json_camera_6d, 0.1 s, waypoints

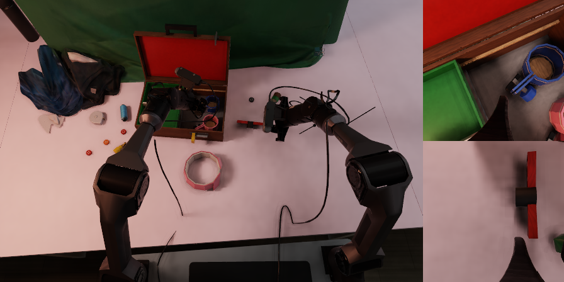R 195 -65 956, -41 7 91, 12 -98 13, 39. L -56 -135 938, 31 -10 94, 85 46 -23, 65. Camera 903, -2 -42 -91
{"right": {"position": [0.195, -0.065, 0.956], "rotation": [-0.906, -0.163, -0.390, 0.120, -0.984, 0.132], "gripper": 0.039}, "left": {"position": [-0.056, -0.135, 0.938], "rotation": [0.415, -0.880, -0.232, 0.855, 0.464, -0.232], "gripper": 0.065}}

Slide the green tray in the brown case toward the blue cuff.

{"right": {"position": [0.195, -0.065, 0.956], "rotation": [-0.906, -0.160, -0.392, 0.117, -0.984, 0.132], "gripper": 0.039}, "left": {"position": [-0.108, -0.133, 0.929], "rotation": [0.290, -0.947, -0.141, 0.934, 0.312, -0.173], "gripper": 0.067}}
